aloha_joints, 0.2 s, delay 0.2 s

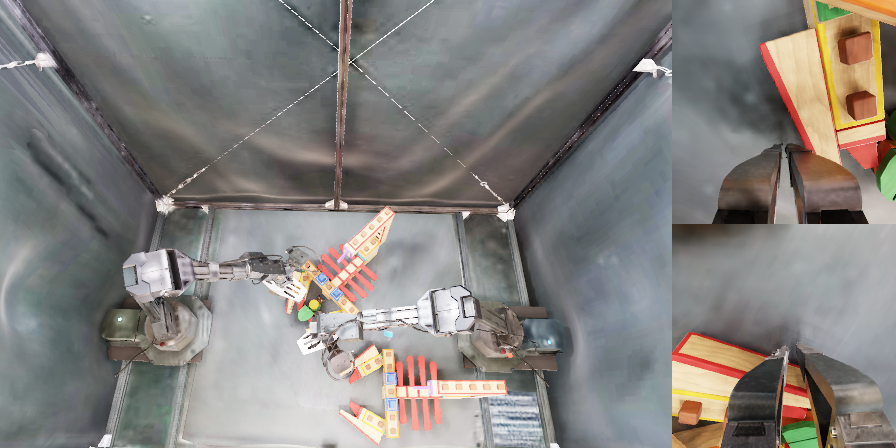R joints 3 36 -12 1 64 -118, -22 31 20, -1 0 -100, -49 87 1, 3. L joints 21 10 31 1 50 -42, 111 164 21, -1 2 -100, -49 -87 -1, 1. Camera -220 17 1235, 43 -1 -90, 2 -100 2
[0.368, 0.176, 0.544, 0.016, 0.865, -0.725, 0.02, 0.044, 0.620, -0.202, 0.013, 1.126, -2.054, 0.05]

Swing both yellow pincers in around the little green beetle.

[0.374, 0.121, 0.557, 0.012, 0.895, -0.707, 0.04, 0.056, 0.604, -0.197, 0.005, 1.149, -2.029, 0.03]
